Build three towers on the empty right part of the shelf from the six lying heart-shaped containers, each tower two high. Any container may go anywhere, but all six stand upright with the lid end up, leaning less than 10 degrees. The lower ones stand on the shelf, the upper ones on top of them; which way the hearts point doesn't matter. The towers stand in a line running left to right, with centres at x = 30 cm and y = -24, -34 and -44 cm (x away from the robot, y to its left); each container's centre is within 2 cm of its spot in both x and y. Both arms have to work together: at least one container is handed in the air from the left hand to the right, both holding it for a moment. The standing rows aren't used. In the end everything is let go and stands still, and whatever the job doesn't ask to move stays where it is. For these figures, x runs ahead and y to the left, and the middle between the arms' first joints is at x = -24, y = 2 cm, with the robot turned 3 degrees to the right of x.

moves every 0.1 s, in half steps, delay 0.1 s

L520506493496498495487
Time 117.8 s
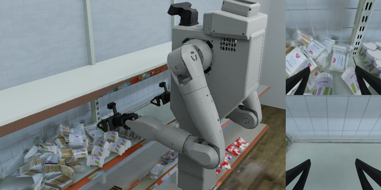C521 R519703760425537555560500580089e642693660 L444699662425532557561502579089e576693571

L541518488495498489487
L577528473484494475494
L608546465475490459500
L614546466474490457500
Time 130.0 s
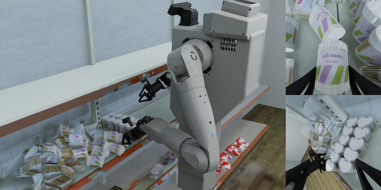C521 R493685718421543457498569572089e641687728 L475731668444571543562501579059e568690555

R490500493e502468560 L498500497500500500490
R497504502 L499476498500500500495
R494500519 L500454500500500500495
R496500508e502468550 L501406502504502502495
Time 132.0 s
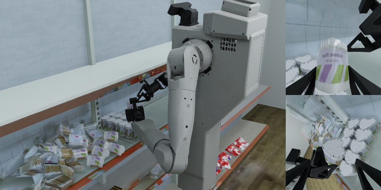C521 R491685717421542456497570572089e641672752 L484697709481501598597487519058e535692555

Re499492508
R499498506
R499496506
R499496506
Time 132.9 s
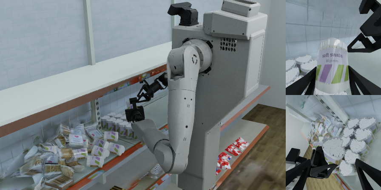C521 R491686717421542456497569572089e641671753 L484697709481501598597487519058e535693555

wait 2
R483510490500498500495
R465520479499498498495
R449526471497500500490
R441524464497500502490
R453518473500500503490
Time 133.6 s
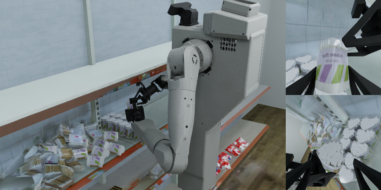C521 R486690714422543456498570572081e636675751 L484697709481501598597487519058e535693555

R465512483500500500490
R482502493500500500490e482502506
R493498498501500502490e493494510
R500500503501500502490
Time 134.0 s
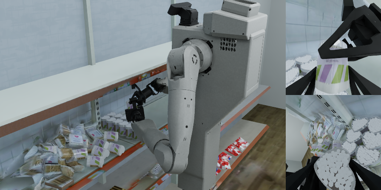C521 R479692709421542455497570571062e629680748 L484697709481501598597487519058e535693555

R501500504500500500490
R501502502500500500490
R501502502500500500490
R502502499500500500490
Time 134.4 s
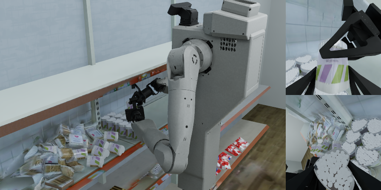C521 R478692710421542455497570571050e629679749 L483697709481501598597487519058e535693555

R500502500500500500495
R501502502500500500495 L502500499500500500519
R501500502500500500495 L500500497500500500519
R500502524500500500505 L504502475500500500512
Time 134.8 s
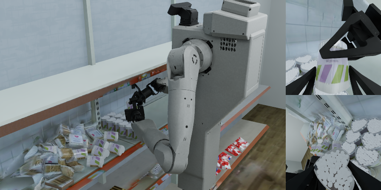C521 R478692710421542455497570571050e629679749 L483697709480501598597487519069e536692554

R500502547 L507504452
R515508595513508498500 L507510421491492494500
R516504573513508498500 L509522427485490493500
R528508586516512498500 L511522420483486490500
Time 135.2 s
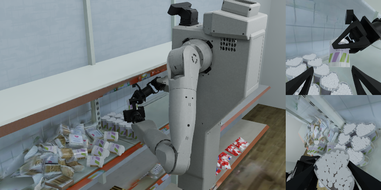C521 R480693721420544459499568574050e631676752 L482696700476502597596487524075e537689547

R521508552510508500500 L512516435486490491500
R537514574524520500500 L501514423479478488500
R530512555520516497500 L501520440477480489500
R545514579529522496500 L500520426474474484500
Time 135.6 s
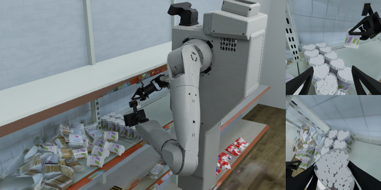C521 R484694735416548473507558581050e637670756 L481699687464515592591485538075e544683537

R529510553520516497500 L505516446481482487500
R543508575530524500500 L493514423474472484500e566476479
R558518604540532498500 L486528399462460478500e584476486
R573522630548538497500 L484528380457450475500
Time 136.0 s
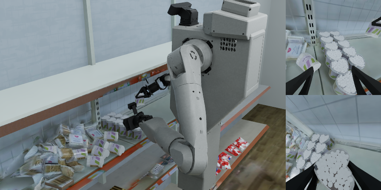C521 R489695747414551492518544588050e644665757 L479702676454532583584485553075e551679532

R577528632548538495500e557472490 L494528383458454473500
R568530616542534497500e543490478 L490528398463458477500
R563540600538532497500 L483528406467460479500
R550550568522520496500 L483534426478474484500
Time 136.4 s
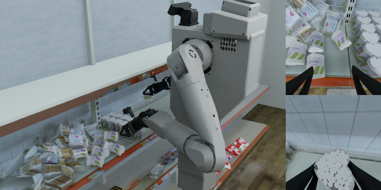C521 R504698778419546537546508588050e655658757 L474708649437563544555496583075e569677535

R540544558515514497500 L481538440487484489500e509496499
R524530540507506500500 L485536466492494496500e480492480
R516522525 L490540483494498499500
R508512511 L496522495
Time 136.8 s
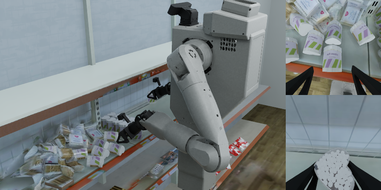C521 R510706787424543548554500584050e658658755 L469713640436570532545500589075e572678538

R506504505 L502510499
L503504498
Re502506493
Re500508493
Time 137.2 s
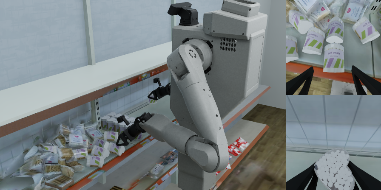C521 R511707789424543548553500584050e658658755 L469716639436570531545501589075e571677537

hold
R498504494
R500504493
R499502496
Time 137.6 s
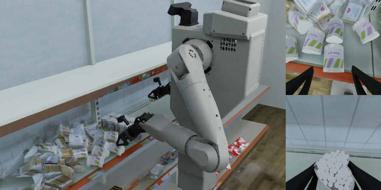C521 R512706790424542549554500584050e659658755 L469716639436570531545501589075e571677537

hold
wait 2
R507504522502504499500 L496512505
R515508544500508500500 L491522509
R527516584500520500500 L484532509499502498500
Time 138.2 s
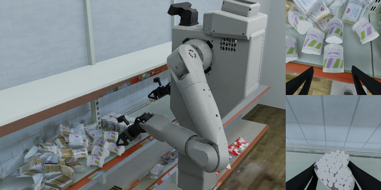C521 R512706790424542549554500584050e659658754 L469716639436570532545501589075e571677537

R539524611500530500500 L480532510e459510495
R534540601502528499500 L477530509e458508493
R525554576500520500500e482538476 L479530508
R512552543498510501500e482538476 L480532507
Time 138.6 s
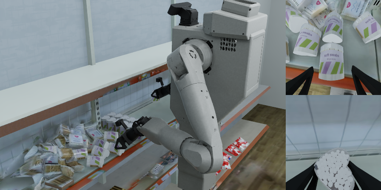C521 R519711809433543561566498575050e658660754 L467722641437571532546500589075e566679537

R504548519 L483534507
R501538504 L488530507
R499524506 L488528504
R498508507 L494516502e486502498
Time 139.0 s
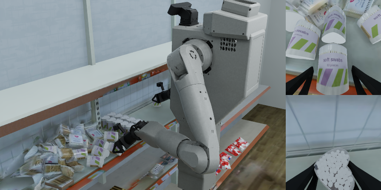C521 R520722814435543563569499572050e655666750 L463729642437571532546501589075e563681538

R498504504 L497506502e489500495
hold
L497498500
hold
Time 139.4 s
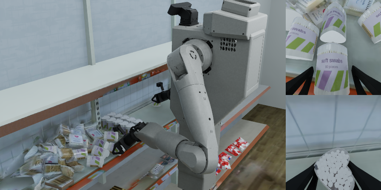C521 R520722814435542563570499572050e654666750 L463731643437571532546501589075e562681538

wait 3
R502500499500500500540 L497502500500500500495
R503498498500500500540 L497502500500500500495
R512486489500500500528 L497500500500500500490
R521474482500500500508 L500498500500500500490
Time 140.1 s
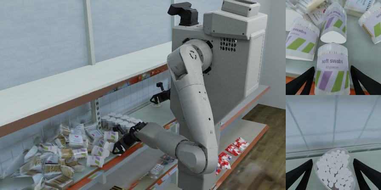C521 R520722814435542563570500572085e655666750 L463730642437571532546501589069e561681538

R531454450 L500498500500500500490
R538436430 L500500500500500500490
R517432398490486500500 L499500498500500500490
R500442381478474501500 L499500498500500500490
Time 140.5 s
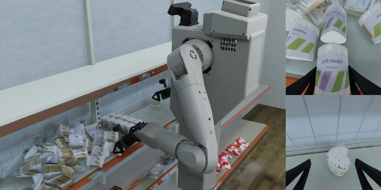C521 R524714806436542564570500571088e661661750 L463730642437571532546501589059e561681538

R480452378471466501500e530460508 L501476502500500500495
R467456380470464502500e515478504 L501452502500500500495e494496492
R456464379465464503500 L508406529511510505495e483490480
R452466377464462504500 L511376549517518510505
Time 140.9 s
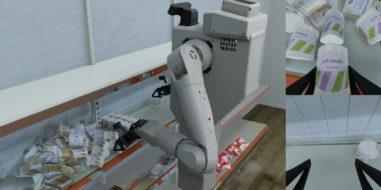C521 R520703780422552536551519584088e668652752 L464725644438571533547500588058e560681537

R447456383466462505500 L521386583530534518500
R445450391468464506500e470530500 L532410608541546522500
R443450388468464506500e461544494 L538448621540550525500
R445454384466466508500 L532464625540548525500
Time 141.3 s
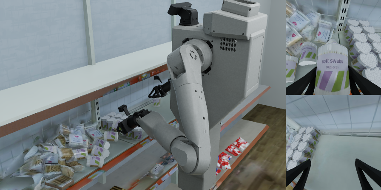C521 R512698758417556504530539587088e665654754 L468705659441555559565488575058e553678532

R446456381466466508500 L530474632542548524500
R444452392469466508500 L523474627542544524500
R462464444482480506500 L506482580525524517500e466532545
R465472456486488505500 L505484575523522515500e472534553
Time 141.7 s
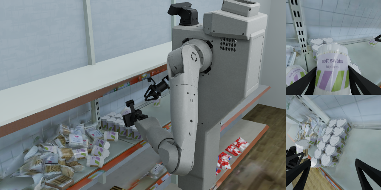C521 R501690731419548467506562578088e654665752 L478699687463523590589482542058e538682537

R466478440485486503500 L521478593532532516500
R465482432487486502500 L529488600527530513500
R462476444491492504500 L506480587518516511500
R472484468495496504500e468510506 L500478562512506506500
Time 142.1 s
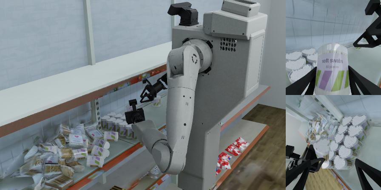C521 R495688720422544456499569572088e646671750 L483698703479505598597485521058e532688547

R479494481e476498515 L505482544507504502500
R488496497 L505492521
R494496509 L505498506
R500498507
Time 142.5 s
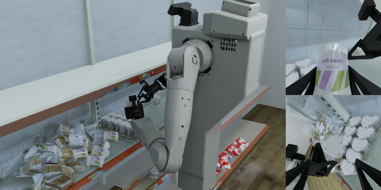C521 R491686715422542454496571571088e641673750 L483694710481500598597486519058e530692554

R501498504
R501498504
hold
hold
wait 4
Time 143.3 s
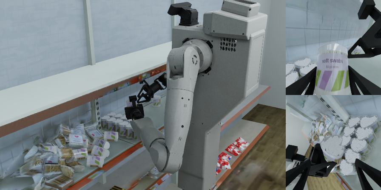C521 R491686716422542454497570571088e641673750 L483695710481500598597487518058e530692554

hold
R483510490500500500495
R466520480502500499495
R450526472500500500490
R443520462498500504490
R454514471500500503490e454520494
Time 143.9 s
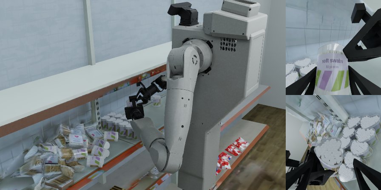C521 R485691713422544455498569572078e636677749 L483695710481500598597487518058e530692554

R467510479498500501490e466508505
R482500496501500502490
R492496506501502502490
R499500498500500500490
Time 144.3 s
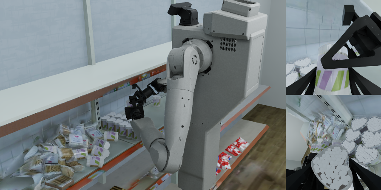C521 R479692710422543455497570572062e630679748 L483695710481500598597487518058e530692554

R500502497500500500490
R500502497500500500490
R500502497500500500490
R499504498499500498490
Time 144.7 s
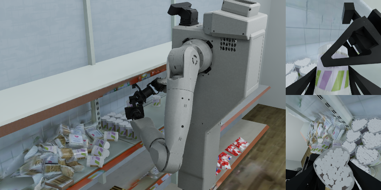C521 R479692709421542455496570572050e629679748 L483695711482500598597486518058e530692554

R500504500499500498495
R500504500500500500495
R500504500500500500495
R500504500500500500505
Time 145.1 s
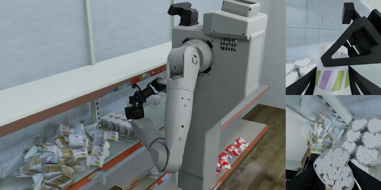C521 R479692709421542455496570571050e629679748 L483695711482500598597486518058e530692554

hold
R500504500
R499504498
R499504498
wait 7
R501502502 L500502500500500500519
R501500504 L500500497500500500519
R499498516 L503502478500500500512
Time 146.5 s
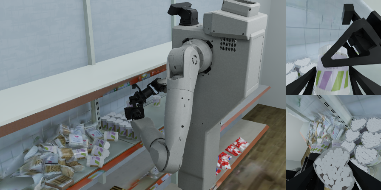C521 R479693710421543455497570572050e629679748 L483695711481500598597487518064e530692554

R499494526 L508504457
R506494555503502500500e510470535 L502510422493494498500
R507496547e510470535 L501516430492494496500
R512492563506504501500 L498516420491492494500
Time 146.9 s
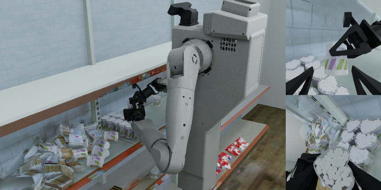C521 R480694716421544456498569573050e631677750 L483694701479500598597487521075e532688547

R506490538 L501514440494494495500
R519494560514512499500 L491510430489482491500
R518496539514510499500 L486516436485478489500
R530496565522516499500 L485518422481472484500e557468453
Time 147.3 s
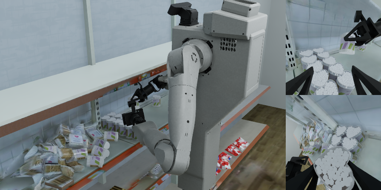C521 R482693727419546464502564577050e634672755 L479696689469507595594484531075e536681536

R519498540513510501500 L489516434483478487500e550474466
R532496558521516502500 L481520417480470483500
R524498537514512499500 L484516437485476486500
R537500557523518498500e541478502 L477516418481468484500
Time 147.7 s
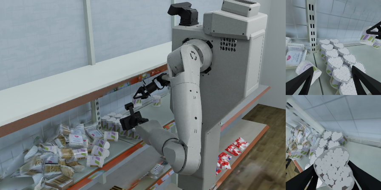C521 R486693739416550480511552585050e640667757 L474699674453521586584481551075e545676529

R543500583532524499500 L465524392473456477500
R552498598537530500500 L453524368470448475500
R558508596536530496500 L466528372470450472500
R556502600539530499500 L464528373470450472500
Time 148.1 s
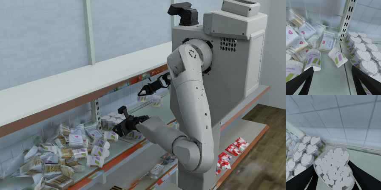C521 R495693758415552509529531591050e649661758 L464702651433543561561483578075e556672526

R552500591534528500500 L461524375471448474500
R550504585533526498500e532490489 L455520374471448477500e575540572
R542508571526520498500e524498485 L458524392477458479500e563544580
R538512562520518500500 L455526397480460483500e546548583
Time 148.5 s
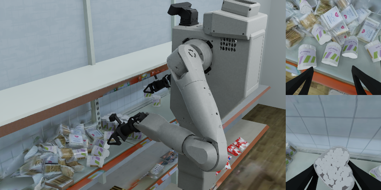C521 R505692778420546539547506588050e656656759 L456708626427564525528494596075e568674532

R529518543510510500500 L455528419487474489500
R524512537506506498500 L466536450495488494500
R517506527 L477534475e496506508
R510500520 L485530489
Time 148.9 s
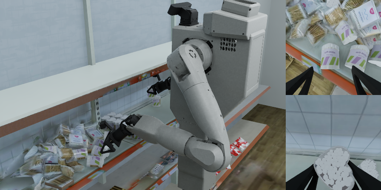C521 R510696786424544548553500585050e659655757 L448711612428569509512500599075e573680541

R503500508 L493516498
L496504501
R499498496
R499498496
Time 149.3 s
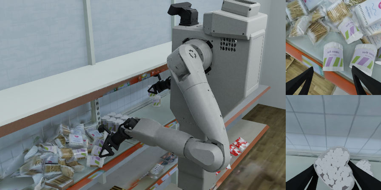C521 R512697789425543549554498584050e659653758 L447716610429570508512501599075e572680541

R499498496
R498496497
R498496497
R496496495
R496496495
R498496497
R498496497
R498496497
R496496495
R496496495
R498496497
R498498497
R498496497
R499498498
hold
R506498518500504503500 L493510500
R514498539500508503500 L486522501
R525502576500520500500 L481530501
R535508598499530498500 L480530503
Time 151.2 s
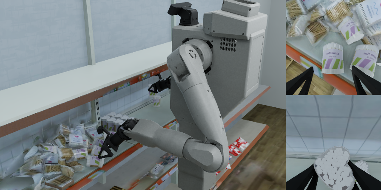C521 R513696794426542552557500582050e660653758 L445718610429570508512501599075e571681542

R531512594500526500500 L477528502
R525518576500516500500 L478528501
R515530544498508501500e495524484 L481532501
R507534527e496526481 L484534502
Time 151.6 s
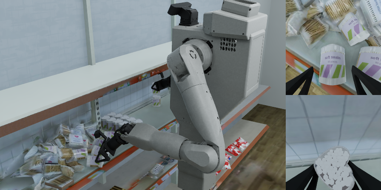C521 R519698812435543563569498572050e659653758 L441724611429570508512501599075e568683543

R501532509 L486530501e493508510
R501534494 L487524499e495508511
R498514497 L493514500
R497502500 L497506500
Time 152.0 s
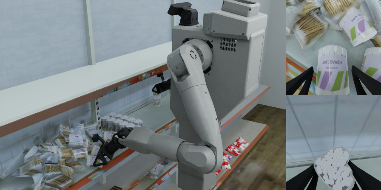C521 R520704814436543563570499572050e659656756 L439729611429570508512501599075e566684544

hold
hold
hold
R499500498500500500540 L501502502502500499495
R500500497500500500540 L500502503502500499495
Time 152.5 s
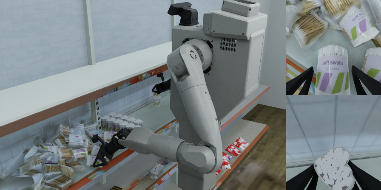C521 R520704814435542563570499572055e659657756 L438730611429570508512501599075e566684545

R507492490500500500528 L500502500500500500490
R514484485500500500508 L502500499500500500490
R524470465 L502500499500500500490
R535460450 L502500499500500500490
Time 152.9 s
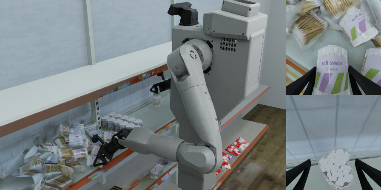C521 R521701812435542564570500571088e661655756 L438730611429570508512501599061e566685545

R525454422496494498500 L502500499500500500490
R515460402492488499500 L502500499500500500490
R497472391480478500500 L501478502500500500495
R486484389473472500500e522476496 L501456502500500500495
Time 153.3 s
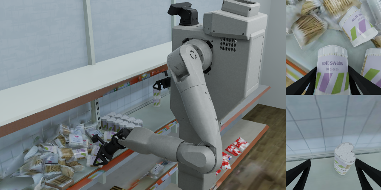C521 R524691797432544558566504575088e667646757 L438730611429570508512501599058e566685545

R472490394471468501500e508498494 L507416520504504502495
R465492397471468504500 L512388533505506504505
R461500392468468504500 L531392569514522512500
R457490397471470504500 L542408598523536518500
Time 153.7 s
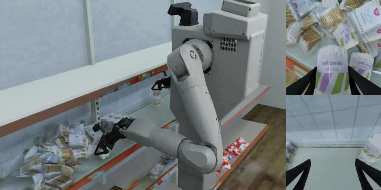C521 R519690776421553531548522585088e669644757 L440713617428568514516498599058e566684544

R454482403471470504500 L557444612523544518500
R452482401471468504500e470548490 L558466614523546521500
R452482404472470506500e464558484 L557480619524546522500
R451484399470470507500 L556484620523546521500
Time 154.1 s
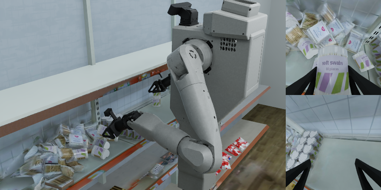C521 R512689758417555505530538587088e665649757 L450702638428554544543485589058e564679536

R453486398469470505500 L553488620523546521500
R453482408469470505500 L548484623527546523500
R454482417475474506500 L544480624527544523500e440526524
R458486422476476505500e444554484 L544482624525544524500e441536541
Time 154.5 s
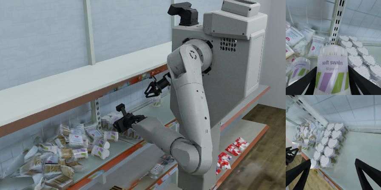C521 R502687735418549471508560580088e656661754 L465699667445531577575479562058e553679533

R460490432481482504500 L544480624527544523500
R464494440487488502500 L541478621525542521500
R478492467494494502500 L517484574515522514500
R482494476e479504508 L511484566514518512500
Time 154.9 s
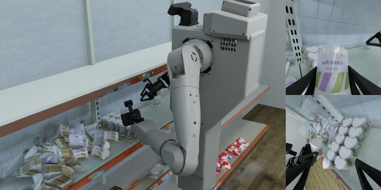C521 R495686721421544456498569572088e647669752 L476697691468511594592481533058e542686542

R481500474498498501500e478502511 L525484578517522513500
R483502480 L534492584511520509500
R482500493 L517482571508508507500
R490502497 L508480549505502504500
